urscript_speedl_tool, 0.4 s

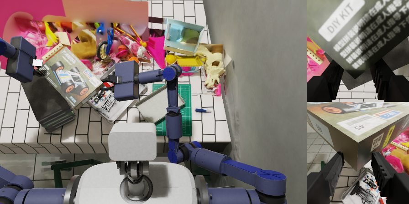R -198 942 360, -92 39 -1, -1 1 100, 30. L -467 936 419, 19 98 0, 3 0 -100, 26. Camera 1317, 0 96 29, 100 0 0

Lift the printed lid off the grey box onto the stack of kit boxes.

speedl(in_tool([-0.003, -0.004, 0.015, 0.00, -0.01, 0.00]), a=5) # right
rq_move(172) # right
speedl(in_tool([-0.014, -0.004, -0.001, 0.00, 0.00, 0.01]), a=5) # left
rq_move(186) # left
